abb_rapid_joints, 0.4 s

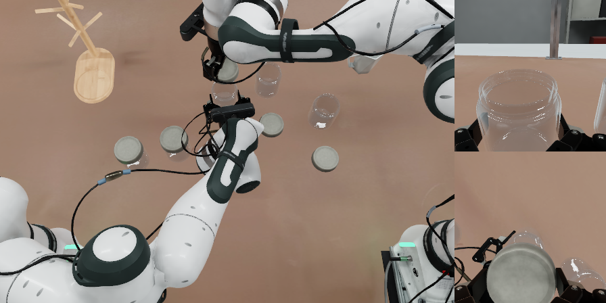R joints 19 47 45 -73 -32 108 10, 480 35 199, 1 1 -100, 82 -57 0, 83. L joints 63 -78 -119 -107 37 151 -131, 484 37 56, 95 17 -24, 17 -98 -2, 85. Camera -91 17 1042, 36 1 -93, -1 -100 -1
T_ROB_R: MoveAbsJ [19.5,46.7,45.0,-72.7,-32.5,107.6,9.9], vmax, fine, tool0;
T_ROB_R: g_MoveTo 83.3;
T_ROB_L: MoveAbsJ [62.5,-77.6,-119.4,-107.5,36.6,151.2,-131.0], vmax, fine, tool0;
T_ROB_L: g_MoveTo 84.5;

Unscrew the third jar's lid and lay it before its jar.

T_ROB_R: MoveAbsJ [20.4,46.0,43.6,-72.6,-31.5,107.5,9.9], vmax, fine, tool0;
T_ROB_R: g_MoveTo 42.8;
T_ROB_L: MoveAbsJ [62.8,-77.9,-119.9,-107.0,35.4,150.8,-131.4], vmax, fine, tool0;
T_ROB_L: g_MoveTo 44.3;
